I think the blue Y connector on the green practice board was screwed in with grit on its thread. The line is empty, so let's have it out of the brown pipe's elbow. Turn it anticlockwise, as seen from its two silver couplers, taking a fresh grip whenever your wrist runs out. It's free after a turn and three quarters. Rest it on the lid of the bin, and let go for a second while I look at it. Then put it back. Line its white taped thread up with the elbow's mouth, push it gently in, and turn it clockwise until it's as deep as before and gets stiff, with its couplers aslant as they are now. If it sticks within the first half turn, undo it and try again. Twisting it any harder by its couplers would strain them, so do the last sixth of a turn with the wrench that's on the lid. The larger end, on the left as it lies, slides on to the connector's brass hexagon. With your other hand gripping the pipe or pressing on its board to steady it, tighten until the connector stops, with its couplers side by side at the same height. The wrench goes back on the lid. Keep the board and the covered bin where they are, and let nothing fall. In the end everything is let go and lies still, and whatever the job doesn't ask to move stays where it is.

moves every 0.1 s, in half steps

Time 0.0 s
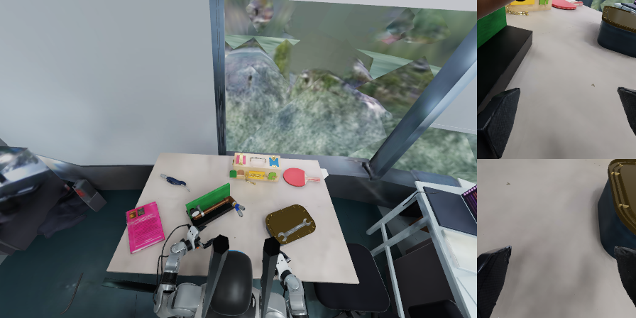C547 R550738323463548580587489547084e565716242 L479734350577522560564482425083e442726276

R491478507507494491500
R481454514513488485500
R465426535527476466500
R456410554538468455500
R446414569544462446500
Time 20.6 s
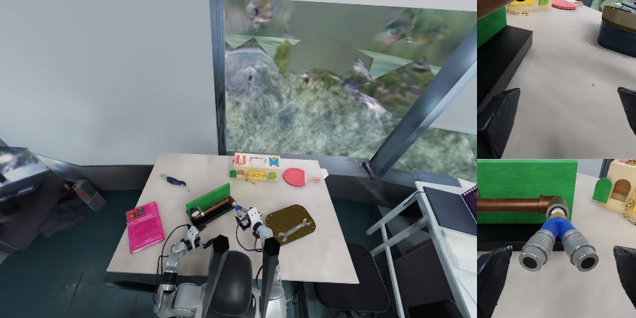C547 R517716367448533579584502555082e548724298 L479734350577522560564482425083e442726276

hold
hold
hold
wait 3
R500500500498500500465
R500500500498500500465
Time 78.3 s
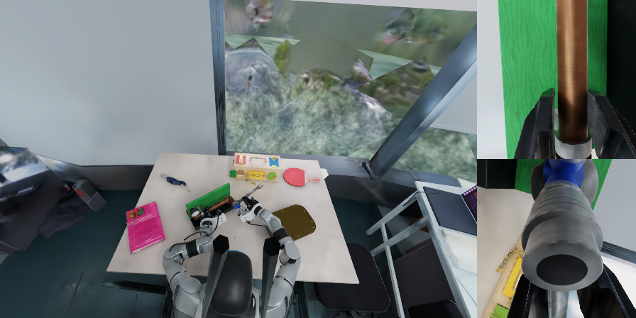C547 R519717388443530577468406513018e562696311 L473726377490536593520592467023e446707312

R501514494482508528490
R500508496488504519490
R498504496493500511490
R498504496497500506490
R496504494497498506490
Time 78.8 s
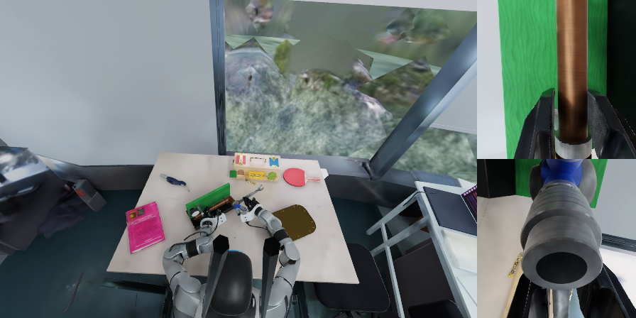C547 R519718387443530577476405519018e562698310 L473726377490536593520592467023e446707312

R498504496
R498504496
R498504496
R498504496
R498502496
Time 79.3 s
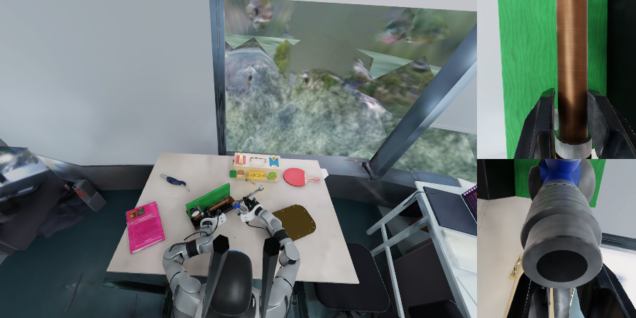C547 R519718387442529576478404520018e562698310 L473726377490536593520592467023e446707312

hold
R498496500505496490490 L502500500500500498540
R500490504512492479490 L502500500500500498540
R509484507514494477490 L500500500500500500535
R517482511513500483490 L500502500500500500515
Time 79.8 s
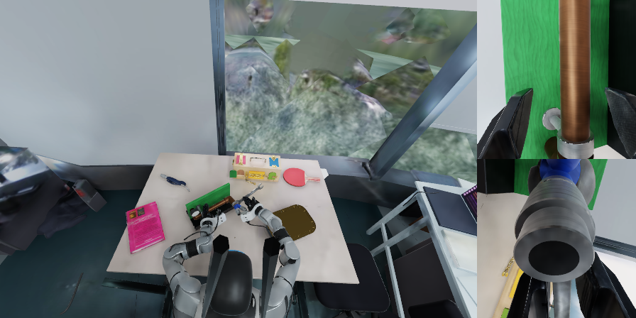C547 R519717388442530576471405515018e562696311 L473726377490535593520592467062e446707312

R528480518511508491490 L503498490500502500500
R536476521512512495490 L502496478500504498500
R549474514503514494490 L503492462500508498500
R561476505495514492490 L502488452502508496500
R580480473473516490490 L507486445503512492500
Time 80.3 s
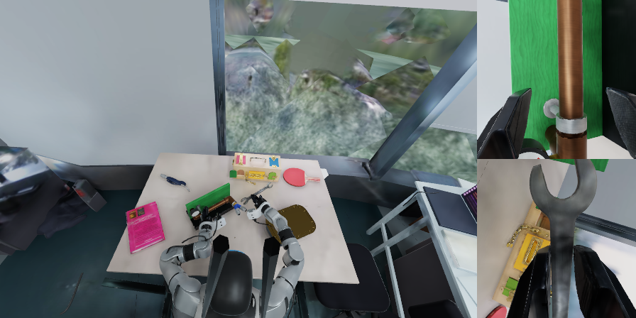C547 R532715389453535581466408520018e566694308 L474724371495535594520592467063e443707309

R592490444453516488490 L507488443507514487500
R600500423437518487490 L506490451509514483500
R593514412429518486490 L509488461512514481500
R586516406427518486490 L508488475513510485500
R588518404427518486490 L505490486511508489500
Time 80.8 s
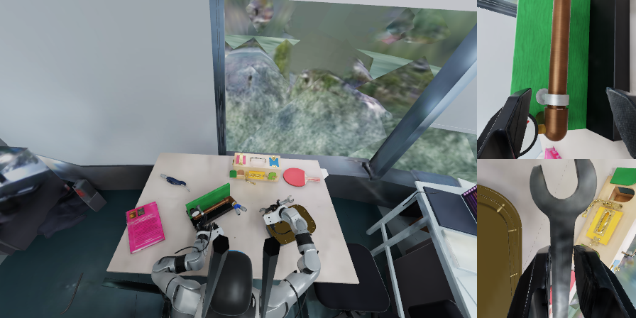C547 R556718372473577559464436568018e575686301 L476723362507529595528591470063e437711300

R590532400422520485490 L503494494505504494500
R591540396420520483490
R579540411430518484490
R564538426443516487490
R538536453461510489490 L500504498
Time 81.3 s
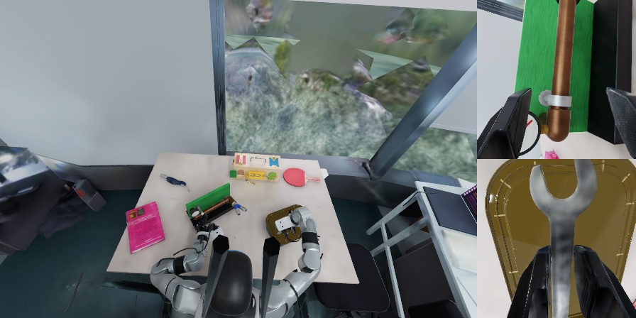C547 R572726353487598517471480594018e575684301 L476722361509527596530591471063e436711299

R526530472473506492490
R511518487488500495490
R509508493494500497490
R508500497
R506500497
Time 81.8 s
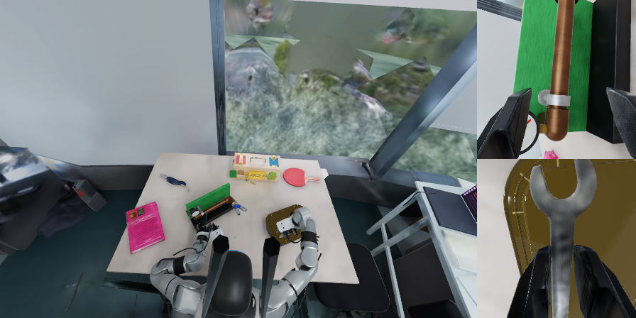C547 R575730350489599506473491596018e573685303 L476722361509528596530591471063e436711299

hold
hold
hold
hold
hold
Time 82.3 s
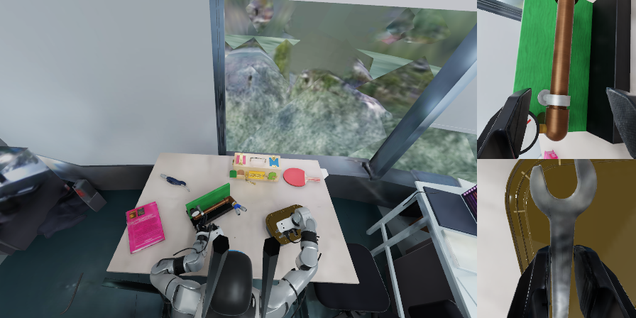C547 R575730350490599506473492596018e573685303 L476722361509528596530591471063e436711299

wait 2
R500510502
R500518500498502500490
R500522500
R502524498496502502490
R502522498496502502490
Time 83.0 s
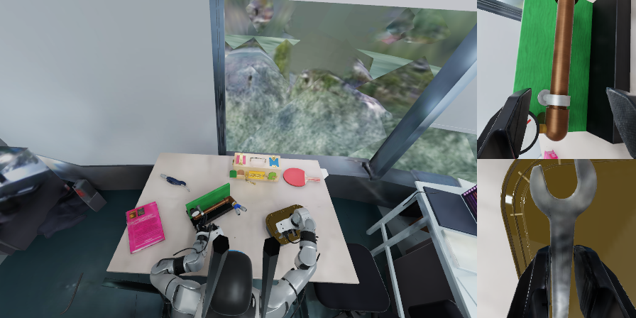C547 R575733350490599505473493596018e572686304 L476722361509528596530591471063e436711299

R502516498
R502516498
R500518498496502498490
R500516498
R502510498
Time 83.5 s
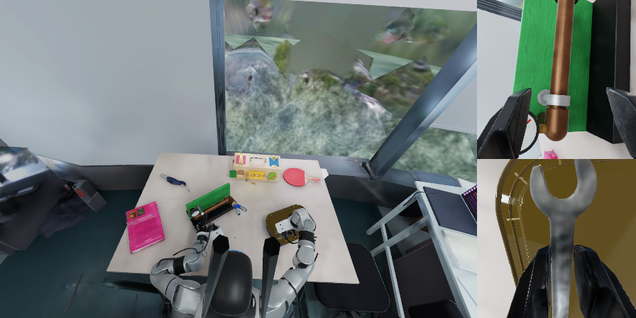C547 R575735350490599503473494596018e571687305 L476722361509528596530591471063e436711299

R504506498
R502506498
R500506498
R500504498
R500504498
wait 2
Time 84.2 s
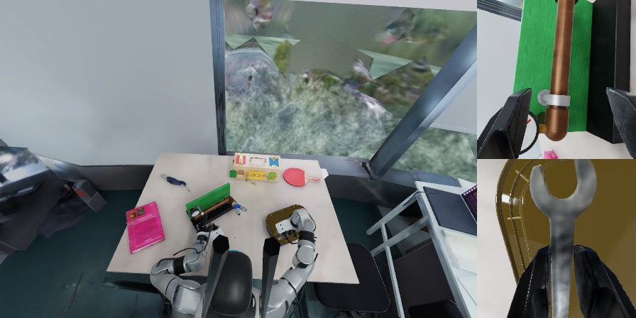C547 R575736350490599502474495596018e571687305 L476722361509528596530591471063e436711299

R500502500500500502517
R500500500500500502517
R500500500500500500513
hold
hold
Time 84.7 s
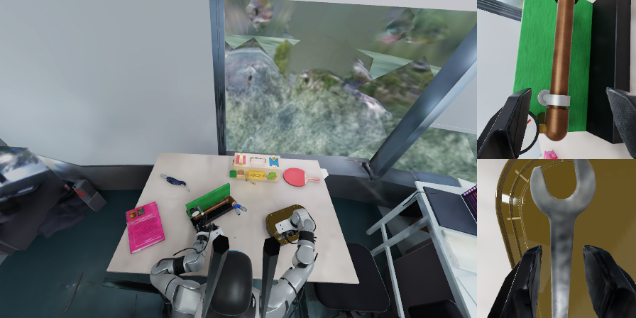C547 R575736350490599502474495596033e571688305 L476722361509528596530591471063e436711299

hold
hold
R502480500502500502500
R500460500504500502500
R491424489518498494500
R480402476529498487500
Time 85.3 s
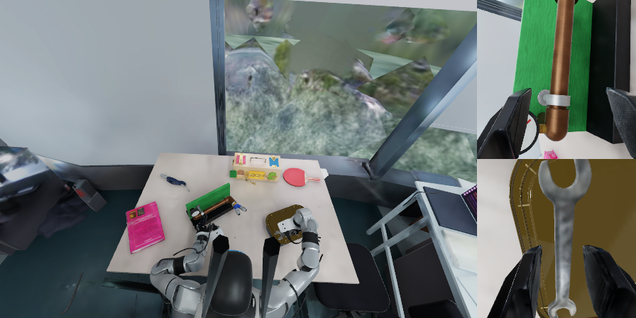C547 R578727348494599508476490597033e575684301 L476722361509528596530591471063e436711299

R472432480521496490500
R464472497510492497500
R479494508
R492494505
R495494506
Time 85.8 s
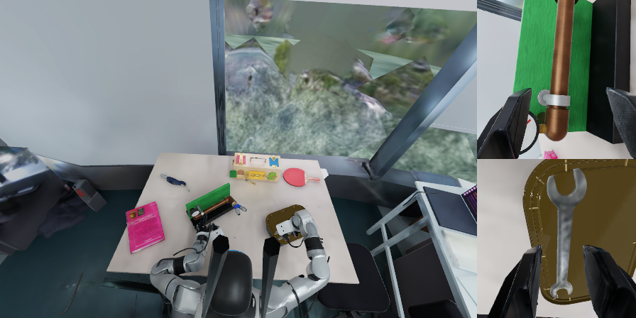C547 R574722346497599514473486595033e579679294 L476722361509528596530591471063e436711299

R497494506
R498496504
hold
hold
hold
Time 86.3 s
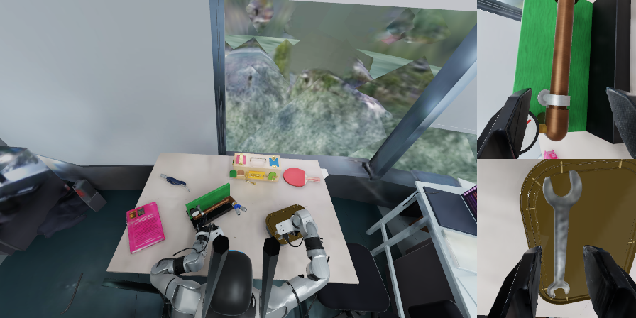C547 R574721346496599515473484595033e579679294 L476722361509528596530591471063e436711299

hold
hold
hold
hold
hold
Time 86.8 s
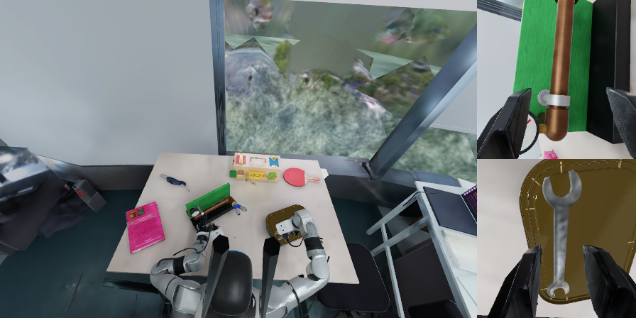C547 R574721346496599515473484595033e579679294 L476722361509528596530591471063e436711299

hold
hold
hold
hold
hold
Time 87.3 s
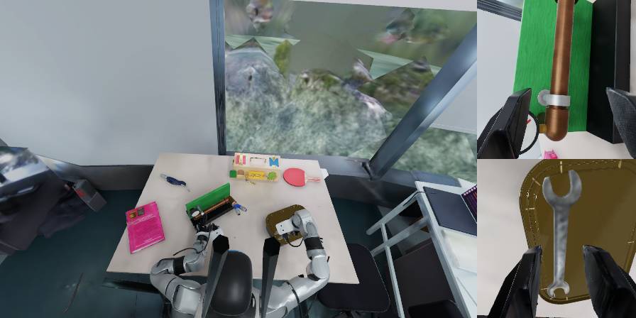C547 R574721346496599515473484595033e579679294 L476722361509528596530591471063e436711299

done
